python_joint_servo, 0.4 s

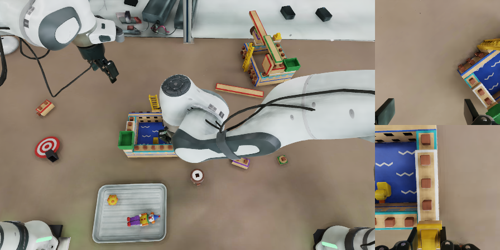R joints 45 30 15 -104 -10 134 63, 337 30 115, 0 0 -100, 4 -100 0, 31. L joints -4 10 -21 -114 5 123 10, 542 300 243, -1 -1 -100, -59 -81 1, 88. Camera 11 -1 904, 45 0 -89, 2 -100 1
right.servo_j([0.783, 0.526, 0.255, -1.813, -0.166, 2.331, 1.097])
right.gripper.move(0.031)
left.servo_j([-0.077, 0.180, -0.359, -1.987, 0.079, 2.148, 0.178])
left.gripper.move(0.088)

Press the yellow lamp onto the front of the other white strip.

right.servo_j([0.786, 0.537, 0.252, -1.816, -0.171, 2.363, 1.101])
right.gripper.move(0.000)
